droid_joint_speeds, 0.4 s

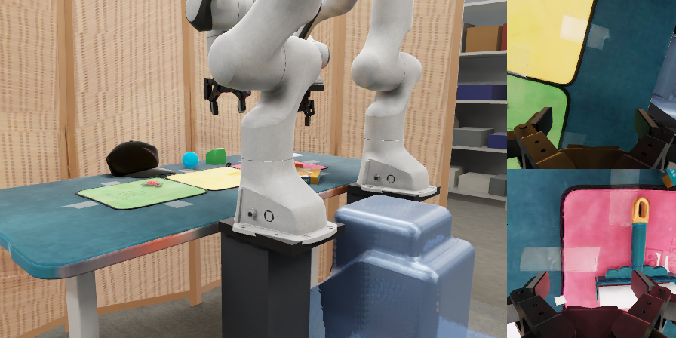R joints -5 -1 -15 -143 0 141 116, 437 -410 157, 0 1 -100, 3 100 1, 85. L joints -8 -31 -19 -157 -15 123 17, 302 87 230, -7 -3 -100, -97 -22 8, 85. Camera -598 898 288, 69 -70 -18, -71 -70 0

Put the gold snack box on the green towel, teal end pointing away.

[-0.01, 0.00, 0.00, 0.01, 0.00, 0.00, -0.02, 0.00, -0.05, 0.26, -0.20, 0.08, -0.08, 0.17, -0.30, 0.00]
